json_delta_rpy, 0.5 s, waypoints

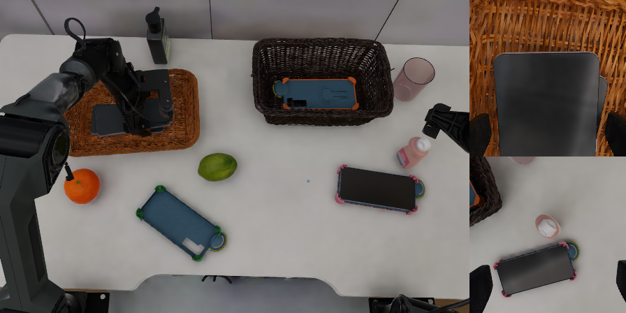R 297 -384 233, 31 -6 -95, -39 -92 -7, 99. L 423 203 44, -2 -16 -99, -98 -21 5, 91. Camera 3 1 907, 35 0 -94, 2 -100 1

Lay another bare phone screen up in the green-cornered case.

{"right": {"position": {"x": -0.1, "y": 0.2, "z": -0.2}, "rotation": {"roll": 0.1, "pitch": -0.1, "yaw": 0.1}, "grip": 1.00}, "left": {"position": {"x": -0.1, "y": -0.6, "z": -0.6}, "rotation": {"roll": -0.1, "pitch": 0.5, "yaw": 0.0}, "grip": 0.50}}
